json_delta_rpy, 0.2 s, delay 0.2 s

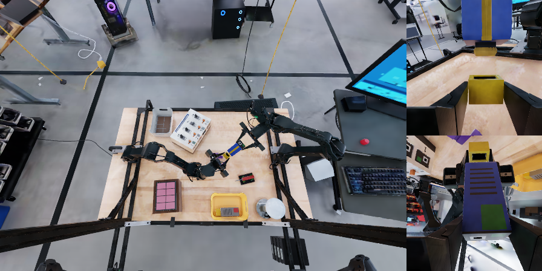R 16 -178 225, -50 74 -44, -77 -61 -16, 44. L -9 -115 104, 63 -76 -14, -78 -61 -15, 35. Camera -296 20 1054, 40 0 -91, 1 -100 0

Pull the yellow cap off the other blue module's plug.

{"right": {"grip": 0.37}, "left": {"position": {"x": 0.4, "y": 8.7, "z": -1.2}, "rotation": {"roll": 4.9, "pitch": 0.2, "yaw": -3.1}, "grip": 0.26}}
